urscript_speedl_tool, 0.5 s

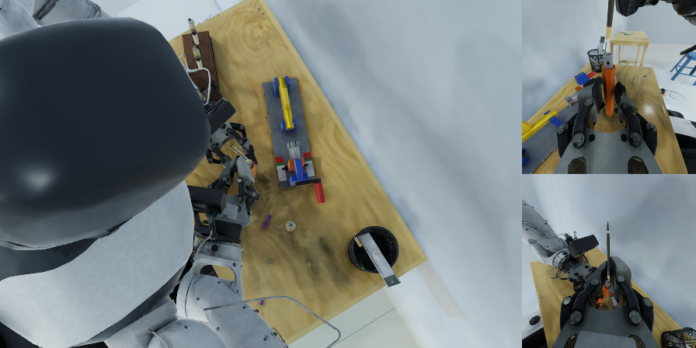R -37 1121 206, 19 0 98, 95 -24 -18, 3. L -25 1239 216, 71 0 -70, -70 1 -71, 18. Camera 1359, 0 99 16, 100 0 0

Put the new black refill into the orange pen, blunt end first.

speedl(in_tool([-0.004, 0.006, -0.001, 0.00, 0.01, 0.23]), a=5) # right
rq_move(255) # right
speedl(in_tool([0.000, 0.000, 0.000, 0.00, 0.00, 0.00]), a=5) # left
rq_move(255) # left
